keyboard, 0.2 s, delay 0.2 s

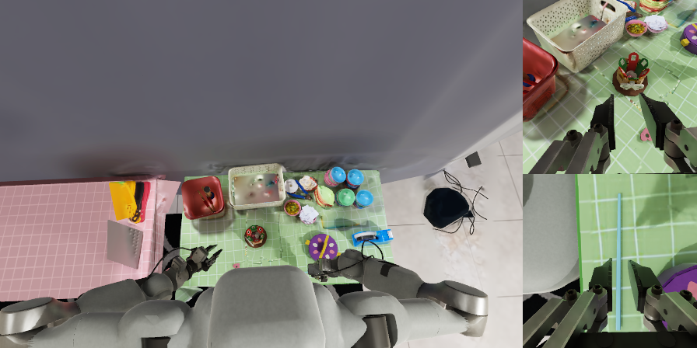R 196 1428 95, -33 94 0, -1 0 100, 19. L -187 1265 171, 53 68 51, 75 -9 -66, 24. Camera 1486, -1 93 36, 100 1 0

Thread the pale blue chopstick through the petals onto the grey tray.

R> x1 L> d7 r3 s13 i1 q6 l5
